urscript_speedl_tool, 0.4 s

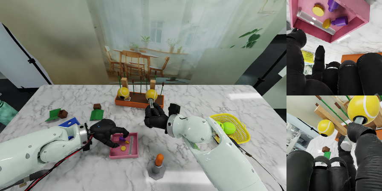R 38 443 342, -1 28 96, 94 -31 10, 10, tips 11 -131 195, 5 -152 185, -10 -130 105, 7 -131 92, 23 -123 99. L -102 535 212, 55 77 -32, 50 0 87, 33, tips -27 123 207, -33 171 192, -21 130 100, -12 126 85, 11 123 92. Camera 611, 0 74 68, 100 0 0

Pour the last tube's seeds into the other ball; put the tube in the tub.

speedl(in_tool([-0.011, -0.005, -0.005, 0.06, -0.16, -0.02]), a=5) # right
rq_move(255) # right
set_thumb([0.000, 0.000, 0.000]) # right
set_index([0.000, 0.000, 0.000]) # right
set_middle([0.000, 0.000, 0.000]) # right
set_ring([0.000, 0.000, 0.000]) # right
set_little([0.000, 0.000, 0.000]) # right
speedl(in_tool([0.000, 0.000, 0.000, 0.00, 0.00, 0.00]), a=5) # left
rq_move(156) # left
set_thumb([0.000, 0.000, 0.000]) # left
set_index([0.000, 0.000, 0.000]) # left
set_middle([0.000, 0.000, 0.000]) # left
set_ring([0.000, 0.000, 0.000]) # left
set_little([0.000, 0.000, 0.000]) # left
